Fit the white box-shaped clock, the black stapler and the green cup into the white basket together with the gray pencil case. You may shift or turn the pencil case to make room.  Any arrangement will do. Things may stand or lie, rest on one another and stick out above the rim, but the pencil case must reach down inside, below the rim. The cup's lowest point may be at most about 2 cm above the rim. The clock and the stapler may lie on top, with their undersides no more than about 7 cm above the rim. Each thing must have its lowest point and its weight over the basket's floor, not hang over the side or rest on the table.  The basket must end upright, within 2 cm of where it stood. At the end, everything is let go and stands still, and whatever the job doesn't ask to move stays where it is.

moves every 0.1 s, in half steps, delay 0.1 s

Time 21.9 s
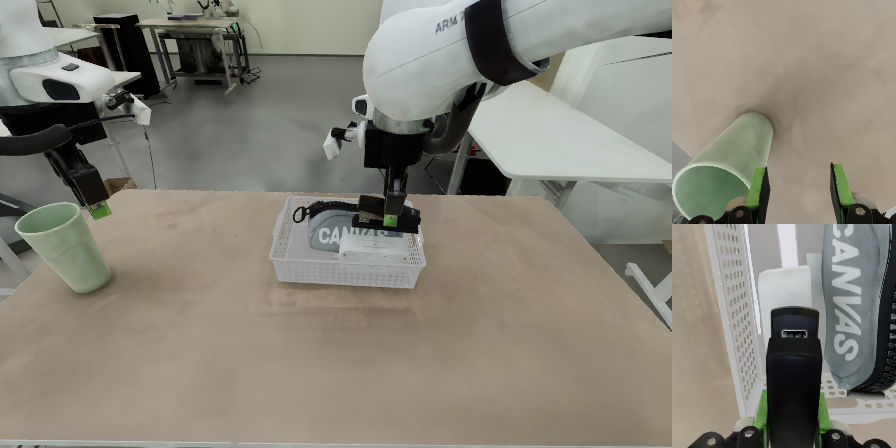C538 R526587363500600500515500599028e587487265 L404575349496600504578506437043e393484230

R490508501500494500490 L454498497501490503500
R489510498500494500490 L465498495501492503500
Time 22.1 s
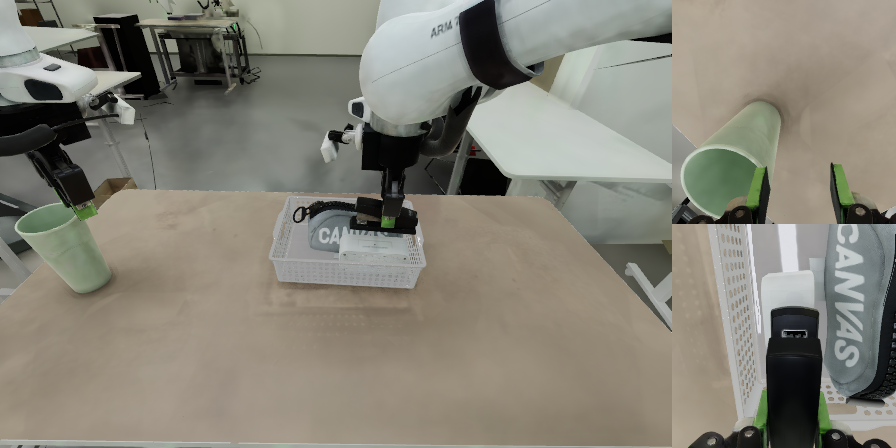C538 R525588363500600500512500599028e586487266 L399575349495600504580506441043e393484229

R488508500500494500490 L469498497501494503500
R490508501500494500490 L473500497501494503500
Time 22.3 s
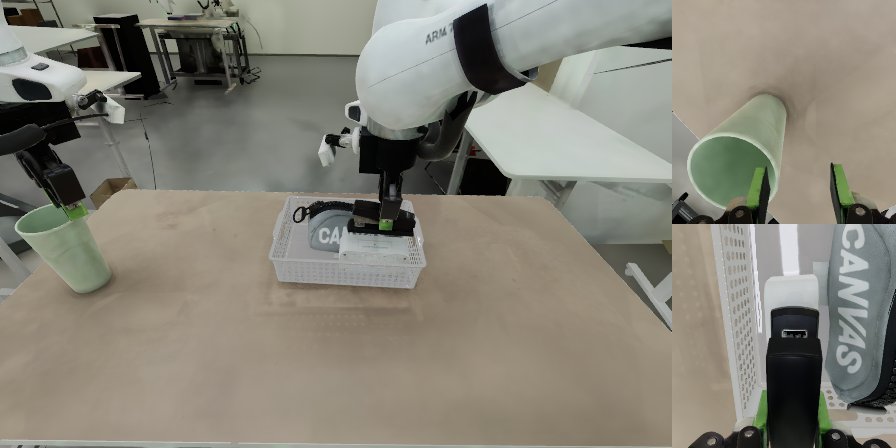C538 R524589363500600500510500600028e585488266 L396575349495600504582507443043e393484229

R490506501 L478498498
R494502501 L481500497499496502500
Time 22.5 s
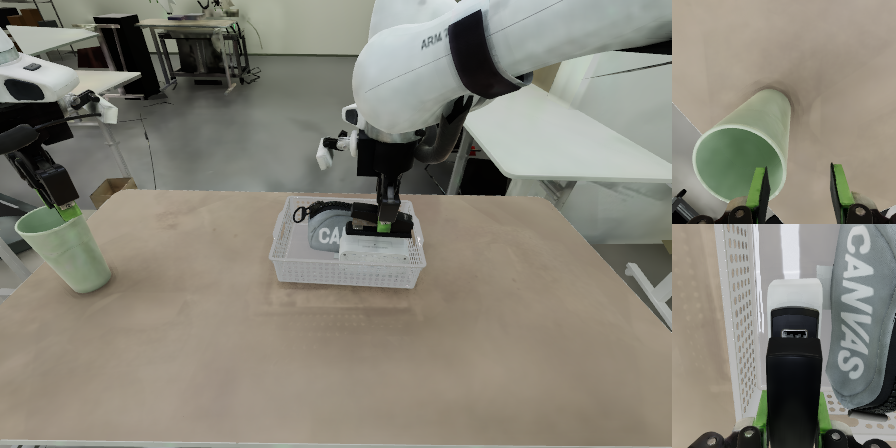C538 R523590362500600500508500600028e585488266 L394575348495600504583507444043e393484228

L482498498
L482500498499496502500
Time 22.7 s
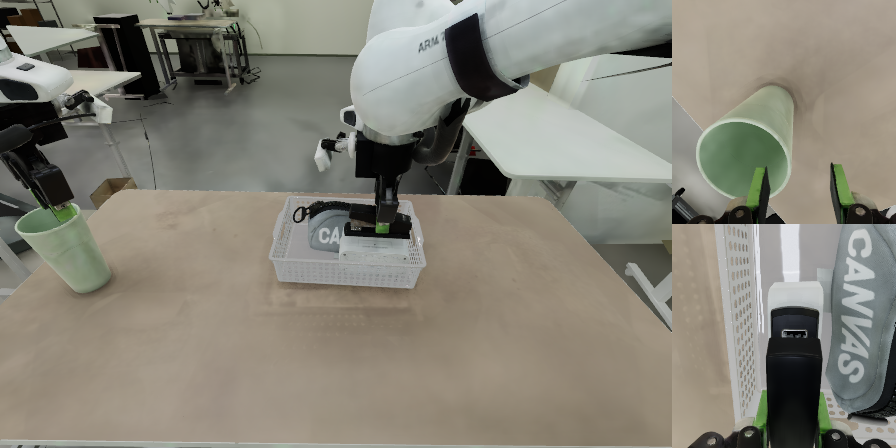C538 R522591362500600500508500600028e585488267 L392575348495600504583507445043e393484228

L483498501
L484498499501496503500
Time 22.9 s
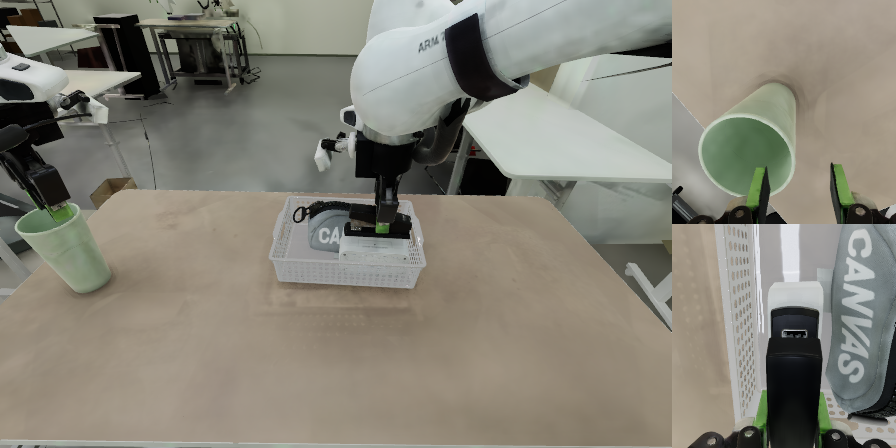C538 R522591362500600500508500600028e585488267 L391575348495600504584506446043e393484228

L484498499
L488498500
